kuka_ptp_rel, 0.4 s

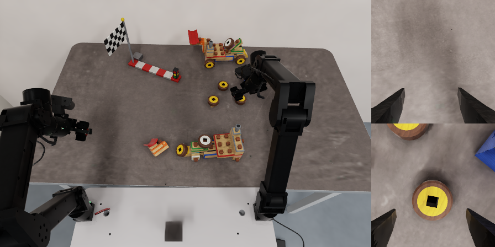R joints -1 125 100 -51 -7 -25, 477 -296 52, 22 11 -97, 42 -91 -1, 75. L joints 13 59 55 -61 11 22, 231 322 173, 41 -9 -91, -20 -98 1, 56. Camera -142 -32 836, 52 -1 -86, 0 -100 1

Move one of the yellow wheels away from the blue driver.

R: PTP_REL {A1 0.66, A2 0.59, A3 -1.60, A4 3.03, A5 1.32, A6 5.13}
R: GRIP(75.4)
L: GRIP(56.3)
